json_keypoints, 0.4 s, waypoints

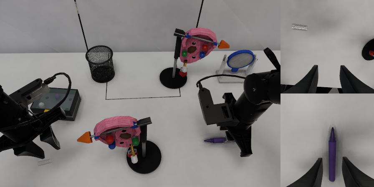R 309 -225 53, 9 5 -99, 99 6 9, 29. L 240 214 131, -4 -28 -96, 41 -88 24, 33. Camera 2 0 623, 62 0 -78, -1 -100 -1
{"right": {"points": [298.3, -231.4, 172.0, 284.8, -226.6, 50.4, 333.1, -223.8, 54.9]}, "left": {"points": [244.1, 248.1, 245.8, 250.5, 191.0, 137.2, 228.9, 237.5, 124.3]}}

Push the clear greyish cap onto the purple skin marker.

{"right": {"points": [314.8, -254.3, 160.3, 291.4, -255.2, 40.2, 339.5, -253.7, 40.4]}, "left": {"points": [244.0, 258.5, 227.0, 237.7, 211.2, 113.9, 231.6, 261.6, 104.9]}}
